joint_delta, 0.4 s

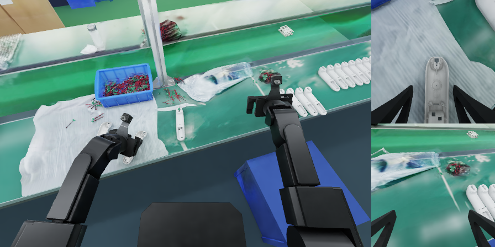R joints -7 8 0 -86 0 0 34, 618 -265 126, 86 -8 -51, -2 -99 13, 99. L joints -5 -17 -3 91 15 -18 -49, 483 232 40, 54 -22 -82, -37 -93 0, 56. Torso joints 20. Base. Camera 220 25 626, 50 1 -87, 0 -100 -1

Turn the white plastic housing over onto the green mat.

L507500494474490499522501
